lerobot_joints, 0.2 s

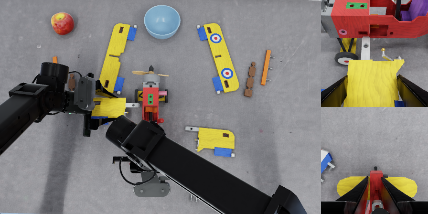R joints 55 119 95 -68 -2 -126, 223 21 62, -7 0 -100, -1 100 0, 16. L joints -6 111 71 -31 49 80, 381 129 68, 11 -77 -62, -99 0 -16, 60. Camera 145 -8 766, 32 0 -95, 1 -100 0
{"right_j1.pos": 55.4, "right_j2.pos": 118.6, "right_j3.pos": 94.9, "right_j4.pos": -67.6, "right_j5.pos": -2.0, "right_j6.pos": -125.9, "right_grip.pos": 17, "left_j1.pos": -6.5, "left_j2.pos": 111.4, "left_j3.pos": 70.8, "left_j4.pos": -31.5, "left_j5.pos": 48.5, "left_j6.pos": 80.4, "left_grip.pos": 65}

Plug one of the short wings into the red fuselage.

{"right_j1.pos": 55.4, "right_j2.pos": 118.6, "right_j3.pos": 94.9, "right_j4.pos": -67.6, "right_j5.pos": -2.0, "right_j6.pos": -125.9, "right_grip.pos": 4, "left_j1.pos": -7.3, "left_j2.pos": 111.6, "left_j3.pos": 70.9, "left_j4.pos": -29.5, "left_j5.pos": 47.6, "left_j6.pos": 79.0, "left_grip.pos": 52}
